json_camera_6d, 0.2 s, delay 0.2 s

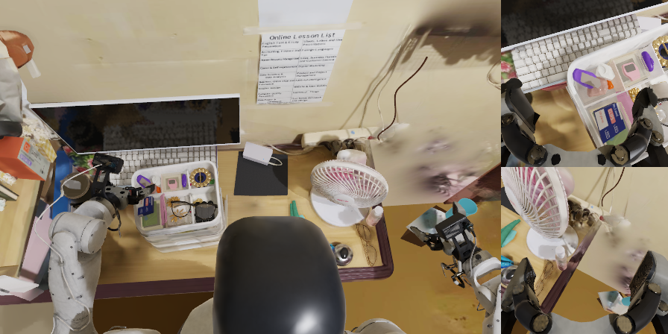R 489 128 979, -36 -66 66, 85 -52 -5, 120. L -334 40 1019, 20 -43 88, 97 20 -12, 120. Camera 1249, 0 -42 -91
{"right": {"position": [0.489, 0.128, 0.979], "rotation": [-0.375, -0.548, -0.748, 0.853, -0.519, -0.048], "gripper": 0.120}, "left": {"position": [-0.334, 0.040, 1.019], "rotation": [0.121, -0.878, -0.462, 0.972, 0.200, -0.125], "gripper": 0.120}}

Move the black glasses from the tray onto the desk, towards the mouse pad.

{"right": {"position": [0.473, 0.025, 0.978], "rotation": [-0.625, -0.294, -0.723, 0.664, -0.688, -0.294], "gripper": 0.120}, "left": {"position": [-0.334, 0.040, 1.019], "rotation": [0.121, -0.878, -0.462, 0.972, 0.200, -0.125], "gripper": 0.120}}
